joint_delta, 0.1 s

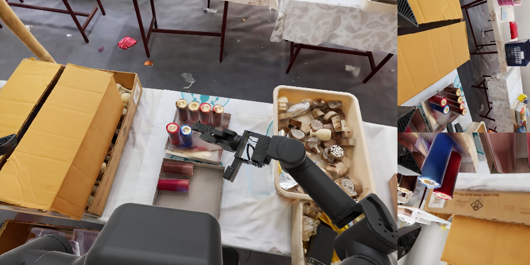R joints -50 -46 67 -91 48 -31 0, 473 35 173, 27 91 -32, -9 35 93, 78. L joints 64 49 120 -135 84 76 -42, 266 435 446, 75 -32 -58, -39 -92 1, 108. Camera 99 -52 923, 44 9 -89, 20 -98 0

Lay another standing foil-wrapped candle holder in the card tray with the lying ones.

R534497491489424536533501
